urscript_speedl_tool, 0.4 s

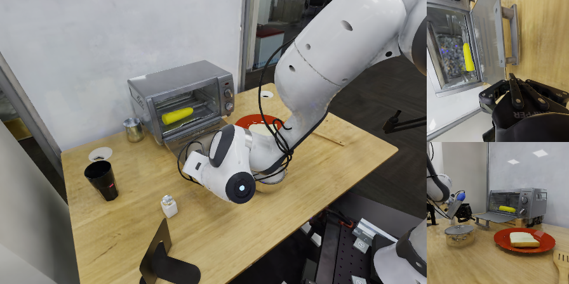R -64 568 532, -35 58 73, 25 81 -52, 0. Camera 615, 0 65 76, 100 0 0

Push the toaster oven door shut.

speedl(in_tool([-0.006, -0.123, -0.065, 0.17, 0.00, -0.11]), a=5)
rq_move(255)
